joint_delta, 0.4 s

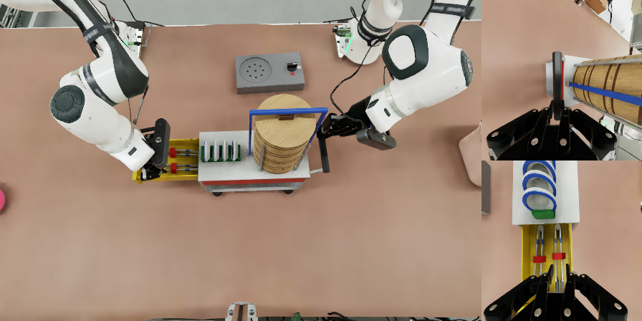R joints 1 20 25 -111 3 134 -68, 565 -224 186, 0 19 -98, 100 3 0, 32. L joints -16 1 -4 -134 -50 137 16, 481 256 219, 1 -58 -82, 2 -82 58, 20. Camera 829 27 933, -35 -2 -94, 0 100 -2

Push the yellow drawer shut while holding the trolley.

R433422514452625478378501 L500500500500500500500480
